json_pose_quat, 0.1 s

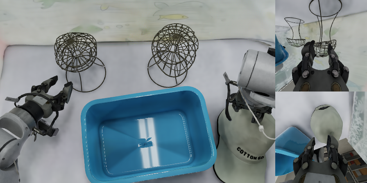R 417 -268 169, -5 -17 -98, -37 -91 18, 40. L 513 239 149, 75 -47 -46, 52 85 -3, 40. Camera 239 29 919, 30 -1 -95, -2 -100 0
{"right": {"position": [0.417, -0.268, 0.169], "rotation": [0.091, 0.978, -0.189, -0.008], "gripper": 0.040}, "left": {"position": [0.513, 0.239, 0.149], "rotation": [0.498, 0.222, 0.824, -0.152], "gripper": 0.040}}

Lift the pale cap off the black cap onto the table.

{"right": {"position": [0.402, -0.281, 0.184], "rotation": [0.097, 0.982, -0.163, -0.013]}}
